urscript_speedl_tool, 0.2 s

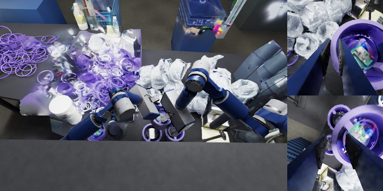R 133 624 223, -9 100 -3, -41 -1 91, 32. L 93 629 314, 56 79 25, 42 0 -91, 13. Base. Head 0 60. Camera 876, 3 86 51, 100 -3 0

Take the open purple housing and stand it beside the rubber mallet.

speedl(in_tool([0.000, 0.000, 0.007, 0.00, 0.00, 0.00]), a=5) # right
rq_move(164) # right
speedl(in_tool([0.000, 0.000, 0.000, 0.00, 0.00, 0.00]), a=5) # left
rq_move(255) # left
set_base([0.000, 0.000, 0.00])
set_head([0.00, 0.00])
